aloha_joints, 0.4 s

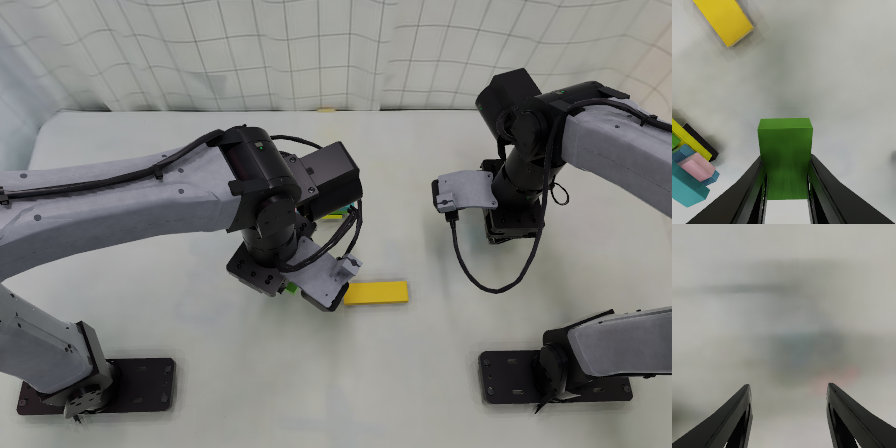R joints 18 81 51 -60 0 -72, 209 -241 81, 0 0 -100, 100 0 0, 54. L joints -62 93 68 -66 0 58, 131 65 105, 0 1 -100, -86 50 1, 30. Camera -89 2 716, 43 -2 -90, -2 -100 1
[-1.085, 1.626, 1.186, -1.145, -0.006, 1.015, 0.31, 0.321, 1.412, 0.889, -1.048, 0.002, -1.254, 0.55]

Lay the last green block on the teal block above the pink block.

[-0.883, 1.714, 1.397, -1.235, 0.000, 0.969, 0.00, 0.363, 1.370, 0.876, -1.042, -0.018, -1.210, 0.56]
